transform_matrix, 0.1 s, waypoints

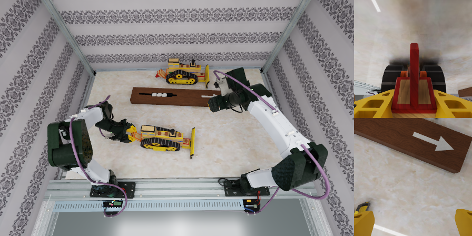R 341 -194 203, 48 17 -86, 34 -94 0, 77. L 244 227 59, -7 -65 -75, 99 -11 0, 31. Camera -102 2 848, 49 1 -87, -1 -100 -1
right matrix: 0.811 0.340 0.476 0.341 0.295 -0.941 0.169 -0.194 0.505 0.003 -0.863 0.203; gripper: 0.077
left matrix: 0.084 0.994 -0.069 0.244 0.748 -0.109 -0.655 0.227 -0.659 0.004 -0.752 0.059; gripper: 0.031

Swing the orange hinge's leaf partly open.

right matrix: 0.814 0.339 0.472 0.341 0.294 -0.941 0.169 -0.194 0.502 0.001 -0.865 0.203; gripper: 0.078
left matrix: 0.082 0.993 -0.082 0.243 0.615 -0.115 -0.780 0.230 -0.784 0.013 -0.621 0.055; gripper: 0.001
